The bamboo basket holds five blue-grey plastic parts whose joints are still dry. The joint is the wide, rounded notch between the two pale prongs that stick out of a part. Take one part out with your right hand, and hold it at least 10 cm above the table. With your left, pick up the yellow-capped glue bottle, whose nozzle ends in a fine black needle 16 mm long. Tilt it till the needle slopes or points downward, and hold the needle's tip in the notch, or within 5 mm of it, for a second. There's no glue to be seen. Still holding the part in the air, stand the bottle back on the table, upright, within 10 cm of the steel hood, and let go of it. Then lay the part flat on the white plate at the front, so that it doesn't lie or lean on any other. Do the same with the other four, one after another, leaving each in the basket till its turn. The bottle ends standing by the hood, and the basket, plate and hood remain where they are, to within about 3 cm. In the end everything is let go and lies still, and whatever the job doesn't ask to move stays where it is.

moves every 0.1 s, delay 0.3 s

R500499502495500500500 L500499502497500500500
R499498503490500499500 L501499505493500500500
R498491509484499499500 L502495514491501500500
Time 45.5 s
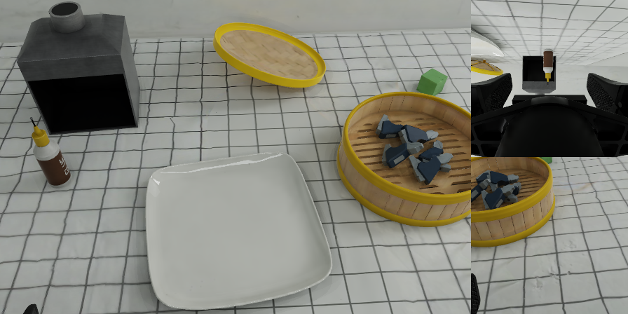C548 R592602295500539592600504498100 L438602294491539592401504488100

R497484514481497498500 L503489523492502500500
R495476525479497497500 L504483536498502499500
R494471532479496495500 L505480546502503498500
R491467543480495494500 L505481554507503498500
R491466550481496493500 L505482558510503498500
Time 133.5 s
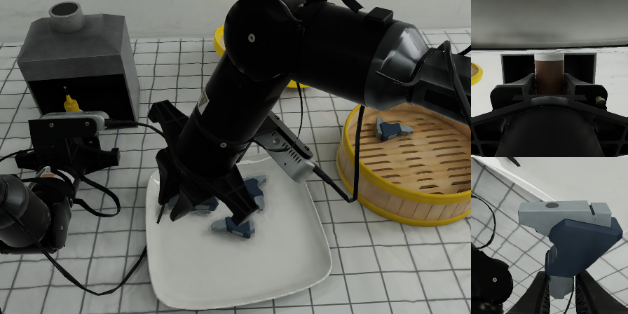C548 R481594319455589497561528426015 L438619379497519598400501497035

R502497505502503499490 L501501502501500499540
R502497505 L501501501501500499540
R501498505 L501501500500500499531
R501498504 L501505499498500500511
R501498504 L500505499
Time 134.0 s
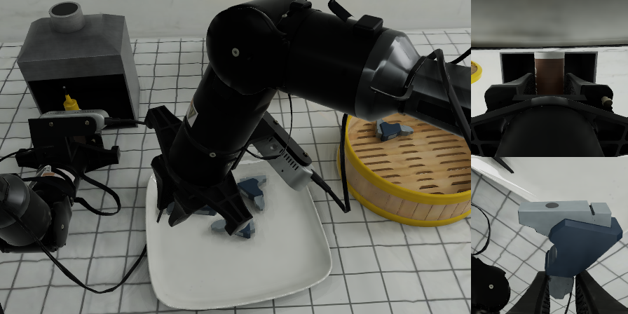C548 R480594318459591501559527424015 L438619379497517599400502497053

R501499502 L500505499
L500505499
L500504499
L500502499
hold
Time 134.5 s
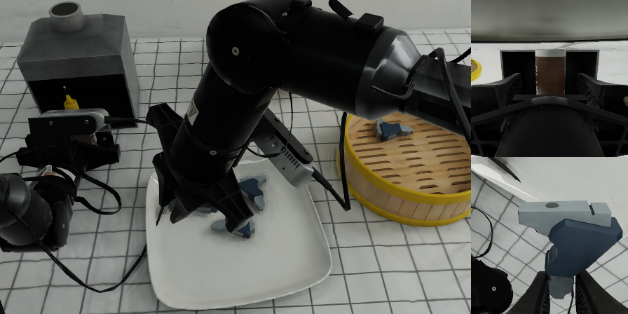C548 R481594319460591503558528424015 L438619380497517599400502497073

hold
hold
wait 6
R499515499498499497490
R499530497496498494490
R499552494493497490490
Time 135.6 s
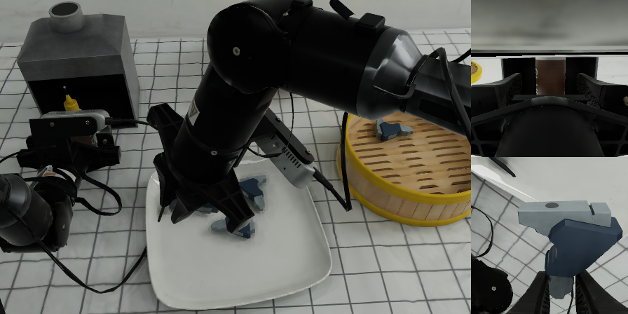C548 R481594319460592503558528424015 L438619379497518598400502497073

R499570491490496486490
R499567492491496487490
R500557494493497490490
R500541496497498495490
R499532499
R499522500
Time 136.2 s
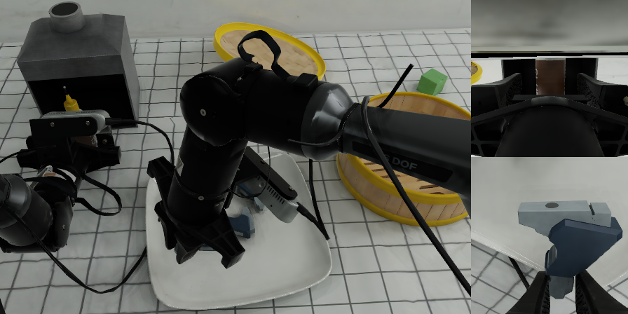C548 R481614316472596493563513423015 L438620379497518598400502497073

R498515500
R499509500
R499507499
R500507499
R500507499
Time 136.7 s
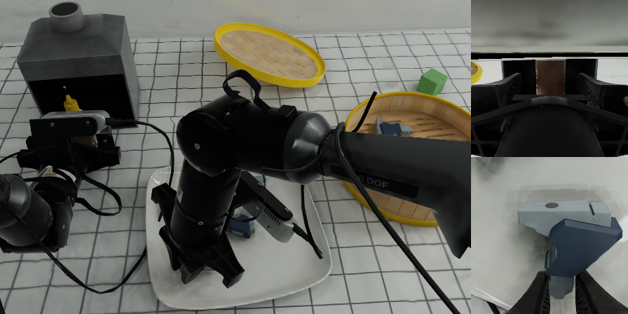C548 R481623316475596492564510424015 L438620379497518598400502497073

R500506499
R500504499
R500502500
hold
hold
hold
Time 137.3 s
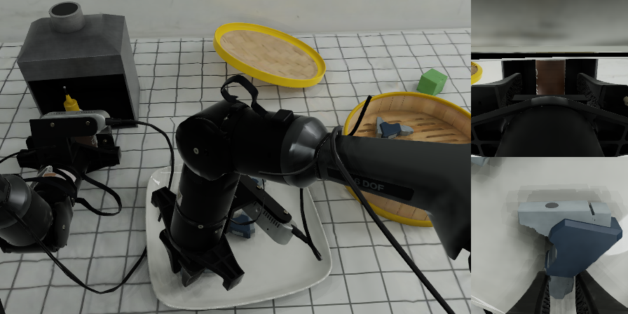C548 R481624316475597491564510424015 L438620379497518598400502497073

hold
R500499500500500500514
R500499500500500500514
R500499500500500500511
hold
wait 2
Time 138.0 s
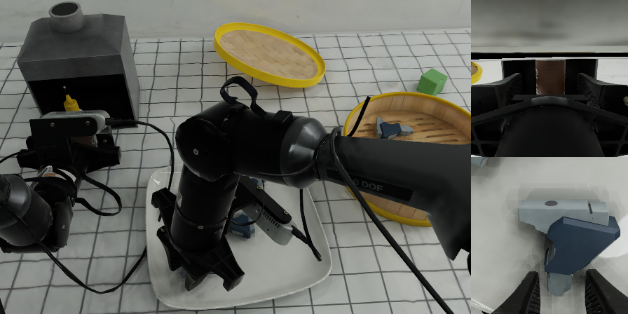C548 R481625316476597491564509424027 L438620379497518598400502497073

hold
R501487501
R503474502
R517468512503497500540
R532465521506494499540
R547469533509491497526
R560476542511490495507
R565481544511489493500
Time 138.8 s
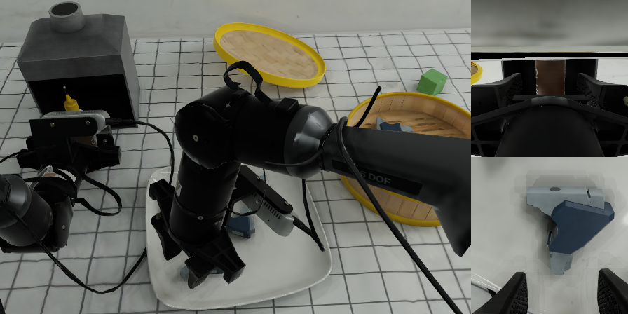C548 R482619316475596492566511426051 L438620379497518598400502497073

R566482544511488493500
R565484543511488493500
R566485542511488492500
R566488542510488491500
R566490543510488490500
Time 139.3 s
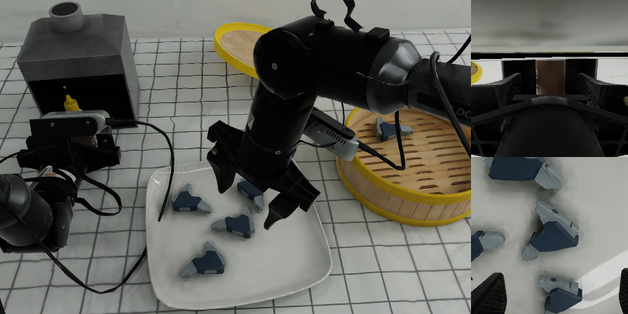C548 R503610333480598502577518438067 L438620379497518598400502497073

R566493543509488489500
R567495542508488489500
R566496543508488489500
R565497544507488488500
R563499543506489488500
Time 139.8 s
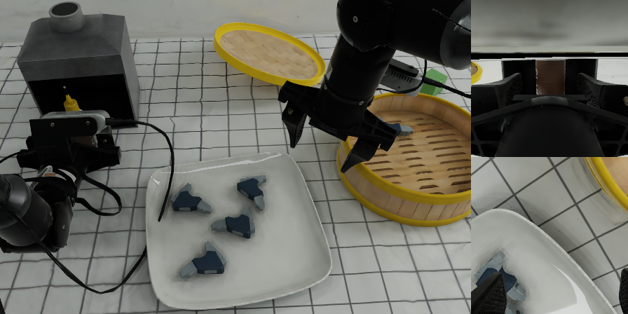C548 R528607351489599513587516454067 L438620379497518598400502497073

R561502541505489487500
R550503532504491489500
R540502525503493491500
R524501514502496495500
R512500507501498497500
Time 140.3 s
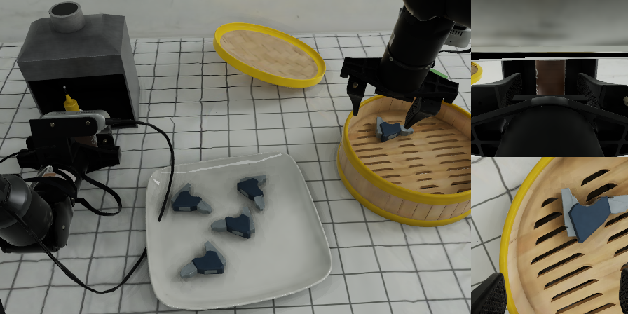C548 R552607368500598521595507469067 L438620379497518598400502497073

R506499503
R504499502
R504499502
R504499502
R503499501
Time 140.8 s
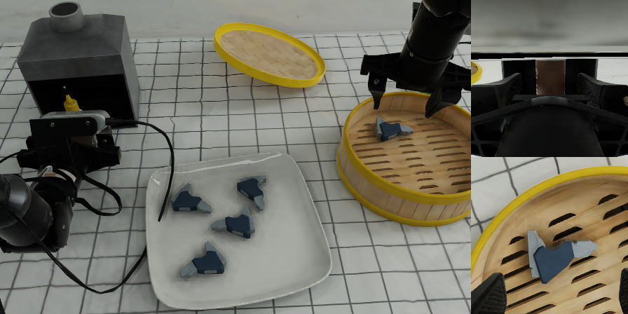C548 R559608373504597523597502474067 L438620379497518598400502497073

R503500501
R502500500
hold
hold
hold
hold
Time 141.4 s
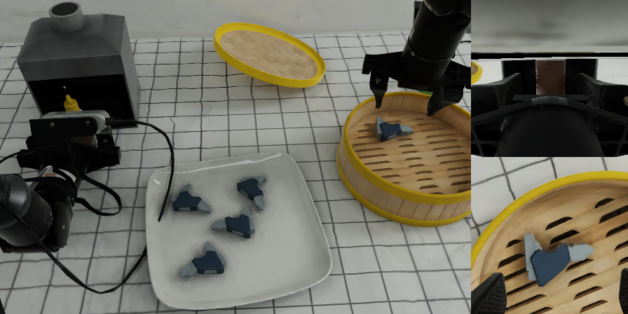C548 R560607373505597523597502474067 L438620379497518598400502497073

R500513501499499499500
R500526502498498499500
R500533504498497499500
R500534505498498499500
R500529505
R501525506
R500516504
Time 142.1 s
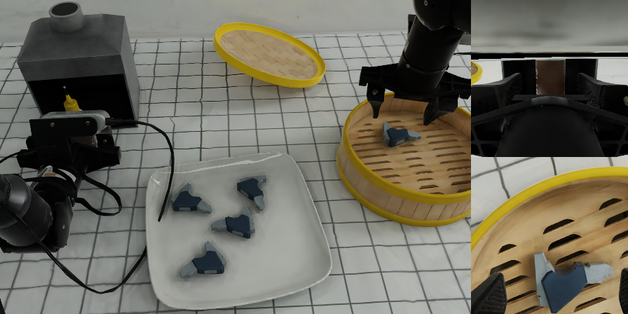C548 R560614373506598521597500476067 L438620379497518598400502497073

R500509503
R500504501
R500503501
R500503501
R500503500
